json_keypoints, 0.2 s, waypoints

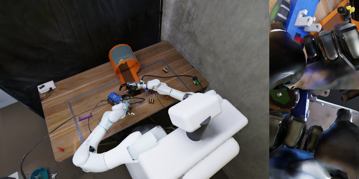R 519 61 169, -22 90 37, -83 -37 42, 52, tips 31 -127 246, 34 -190 247, 32 -137 143, 51 -142 133, 63 -143 118. L 451 98 109, 60 26 -76, 41 -91 1, 48, tips -46 137 237, -46 196 237, -17 148 143, 1 156 132, 19 160 122. Camera -127 333 1249, 48 -28 -83, -50 -86 0
{"right": {"points": [545.3, -47.1, 125.0, 548.7, 74.6, 154.4, 489.3, 47.8, 184.5], "thumb": [30.8, -126.8, 246.4], "index": [33.6, -189.8, 246.5], "middle": [31.6, -137.0, 143.4], "ring": [50.8, -142.0, 132.8], "little": [62.5, -143.5, 118.2]}, "left": {"points": [379.7, 66.7, 200.2, 465.1, 67.1, 109.3, 437.3, 129.1, 108.8], "thumb": [-45.9, 137.3, 236.7], "index": [-46.3, 196.4, 236.8], "middle": [-17.1, 148.2, 143.2], "ring": [0.6, 156.0, 132.3], "little": [18.9, 160.3, 121.9]}}

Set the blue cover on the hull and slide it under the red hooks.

{"right": {"points": [545.3, -47.2, 125.1, 549.7, 75.0, 154.0, 488.4, 47.3, 185.1], "thumb": [30.9, -127.1, 246.3], "index": [33.8, -189.2, 246.4]}, "left": {"points": [383.0, 68.5, 201.0, 458.7, 91.0, 110.1, 450.5, 109.2, 110.0], "index": [-46.2, 196.3, 236.8], "little": [18.9, 160.4, 121.8]}}
